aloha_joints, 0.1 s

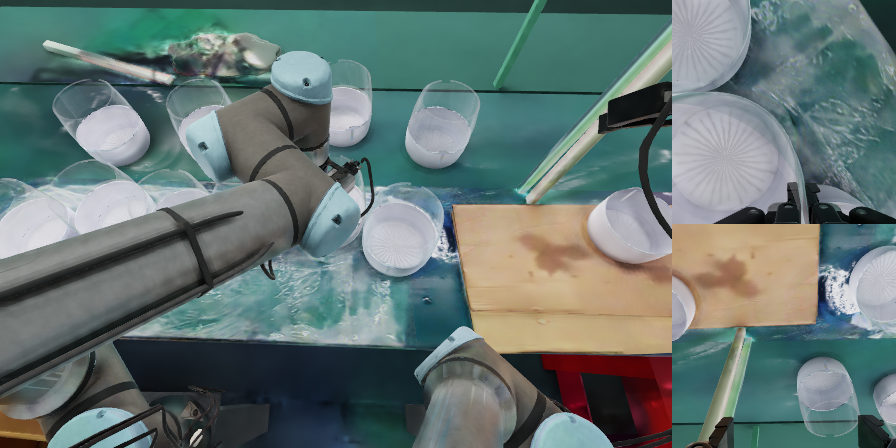R joints 44 -127 111 -96 -70 -40, 372 -369 437, 49 -2 -87, 3 100 -1, 88. L joints 43 -86 112 -110 -91 -99, 401 60 156, -9 7 -99, -78 61 12, 6. Camera 78 -7 748, 45 1 -89, 1 -100 -1
[0.749, -1.499, 1.958, -1.917, -1.592, -1.723, 0.07, 0.769, -2.222, 1.935, -1.672, -1.229, -0.702, 1.00]

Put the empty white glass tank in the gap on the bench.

[0.723, -1.533, 2.011, -1.936, -1.595, -1.749, 0.00, 0.769, -2.222, 1.935, -1.672, -1.229, -0.702, 1.00]
